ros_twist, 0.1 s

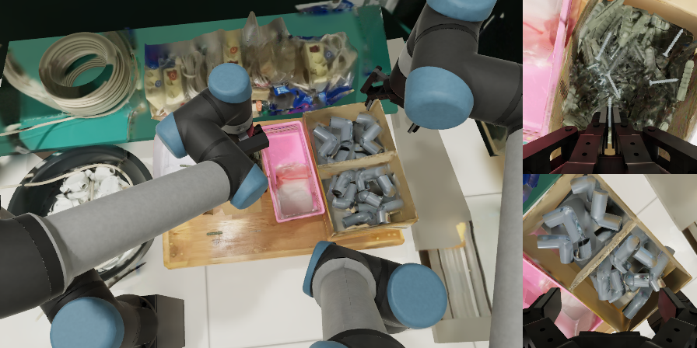R 335 -309 306, -1 0 -100, -65 -76 1, 85. L 388 2 107, 0 1 -100, -31 95 1, 3. Camera -9 -24 933, 37 -2 -93, -10 -99 -1

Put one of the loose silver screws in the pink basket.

right_twist: {linear: {x: 0.000, y: 0.000, z: 0.000}, angular: {x: 0.00, y: 0.00, z: 0.00}}
right_gripper: {position: 0.085}
left_twist: {linear: {x: 0.000, y: -0.002, z: 0.052}, angular: {x: 0.00, y: 0.00, z: 0.00}}
left_gripper: {position: 0.000}
